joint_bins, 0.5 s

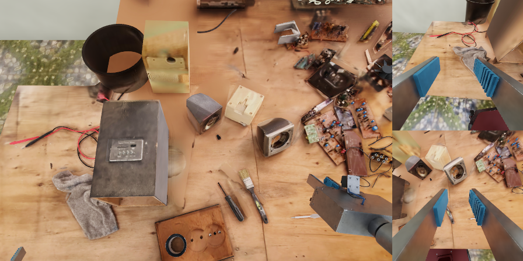R joints 117 -83 74 74 3 -62 -145, 498 -410 229, 62 0 -79, -26 -94 -20, 33. L joints -75 -91 108 -98 22 34 -20, 462 328 197, 78 -8 -62, -12 -99 -2, 51. Torso joints 333. Base. Camera 438 -105 803, 39 -6 -92, -17 -99 -1

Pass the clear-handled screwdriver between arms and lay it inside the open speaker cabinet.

140 128 145 111 147 113 142 111 130 125 132 141 137 106 133 174 128 128 128 128
